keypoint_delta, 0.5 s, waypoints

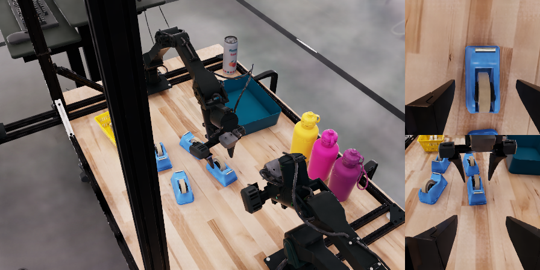R 150 826 656, -40 56 73, 87 -1 49, 51. L 57 917 821, 19 95 -25, -80 1 -61, 69. Camera 981, 0 70 71, 100 0 0

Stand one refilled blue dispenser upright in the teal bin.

R500500500496500498504500502 L499531501527500521472501480
